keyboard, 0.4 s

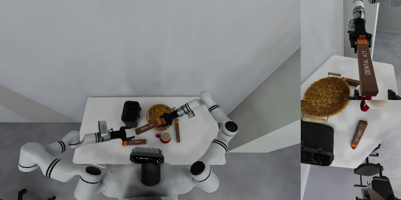R 45 937 352, -80 55 -26, 31 0 -95, 34. L -142 947 291, 85 45 27, 31 0 -95, 58. Camera 1269, -2 87 49, 100 2 0

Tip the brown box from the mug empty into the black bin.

R> a6 f8 w5 i1 q1 l2 x11 L> d1 f8 w3 q1 l2 x1
